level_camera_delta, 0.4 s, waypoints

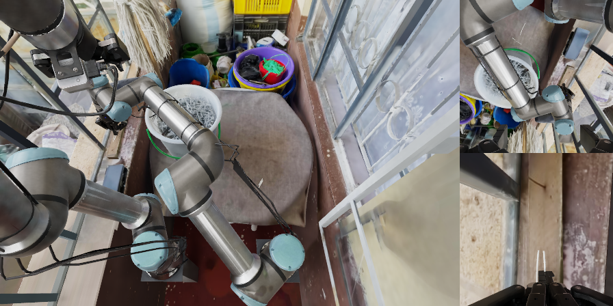R -524 881 647, -18 98 -2, 98 18 4, 3. L -281 346 412, -16 87 47, -94 0 -33, 87. Camera 1064, -1 86 52, 100 1 0

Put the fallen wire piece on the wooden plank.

R500501500500500500514
